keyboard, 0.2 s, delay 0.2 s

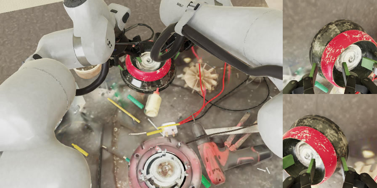R 79 910 621, -33 94 -9, 91 34 25, 52. L -35 908 592, 33 94 9, 91 -34 25, 52. Camera 973, 0 88 47, 100 0 0

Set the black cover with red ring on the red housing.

R> x51 L> x52
